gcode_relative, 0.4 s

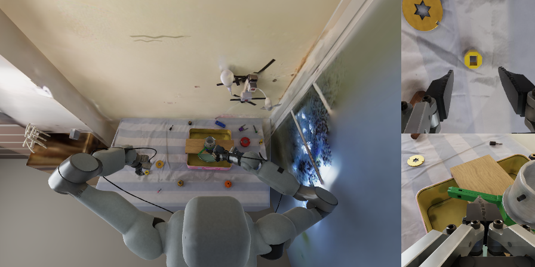R 456 3 161, 40 71 -58, 87 -50 0, 0. L 359 403 73, 0 0 -100, -100 6 0, 48. Camera 36 25 1293, 43 1 -90, 0 -100 -1

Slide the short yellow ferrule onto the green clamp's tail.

T2 G91 G1 X2.4 Y0.4 Z-38.2 A0.6 B-0.4 C-4.4 S48.4
